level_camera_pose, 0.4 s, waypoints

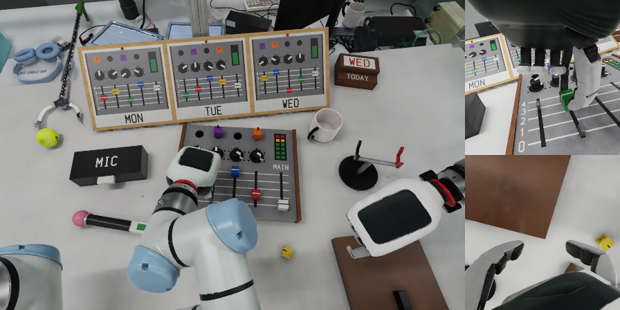R 307 629 89, 0 100 0, -93 0 -37, 51, tips 30 98 208, 31 162 208, 11 102 144, -14 105 142, -31 108 141. L -71 685 256, 0 100 0, 1 0 100, 25, tips -29 99 211, -31 138 211, -14 98 148, 10 103 143, 26 109 141. Camera 779, 0 89 46, 100 0 0
R577657272500600500407500463051t500500500i500500500m500500500r500500500l500500500 L482671314500600500501500600025t500500500i500500500m500500500r500500500l500500500

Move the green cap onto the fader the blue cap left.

R577657272500600500407500463053i500499500 L468669326501600503507497600010
